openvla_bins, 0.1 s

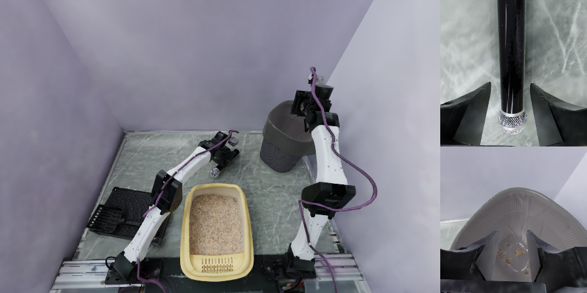R 357 -183 797, 10 -52 85, 99 11 -5, 43. L 13 86 966, 34 19 92, 76 52 -39, 59. Camera 858, 3 -63 -78

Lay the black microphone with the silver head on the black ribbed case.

128 128 128 128 128 128 126 128 129 130 128 128 129 170
